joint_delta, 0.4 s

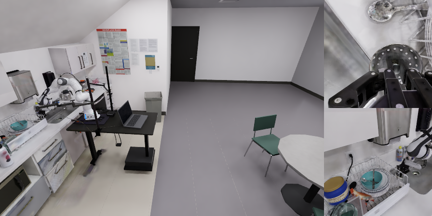R joints -19 41 27 -111 22 156 16, 644 144 62, 13 46 -88, 55 71 45, 16. Camera -1224 1974 1231, 6 -89 -45, -100 -6 0

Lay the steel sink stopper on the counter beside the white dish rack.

R500518502532500484505484
